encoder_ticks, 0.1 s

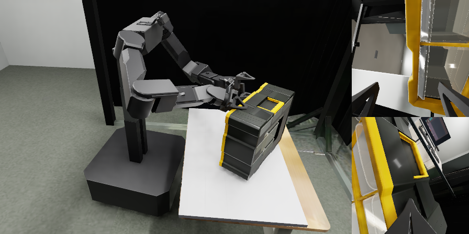R joints -68 59 89 -106 -25 -18 33, 656 -253 316, 92 18 -34, 39 -51 77, 0. L joints 36 -10 -49 83 -63 1 -22, 685 -37 306, 89 -41 22, 20 -8 -98, 86. Torso joints 114. Base. Camera 621 -1213 888, -23 79 -56, 96 27 0
1271,2716,3057,842,1759,1844,2420,0,2452,1939,1491,2988,1332,2064,1802,86,114,0,0,2048

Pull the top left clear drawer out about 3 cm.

1285,2720,3069,840,1756,1847,2422,0,2461,1948,1491,2972,1332,2068,1807,86,114,0,0,2048
